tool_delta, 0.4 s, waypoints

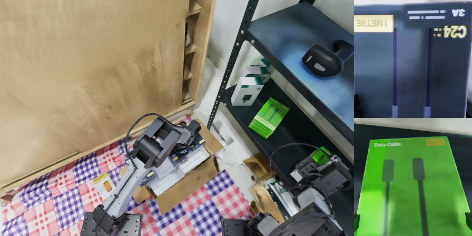R 550 754 199, 64 60 48, 60 -1 -80, 88. L 7 989 383, -21 95 21, 83 6 55, 87. Camera 1226, 2 87 49, 100 -2 0

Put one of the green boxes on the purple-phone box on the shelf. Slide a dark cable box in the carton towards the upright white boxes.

R501499499502502499479 L498502499499501499474
